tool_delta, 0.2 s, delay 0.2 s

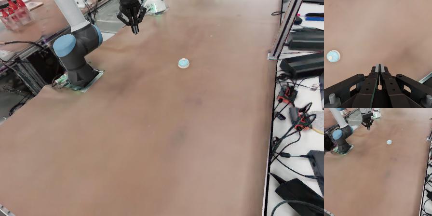R -152 333 760, 1 100 -2, -92 0 -38, 2. Camera 636, -8 74 67, 99 11 0

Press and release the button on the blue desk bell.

R482400555500499500499
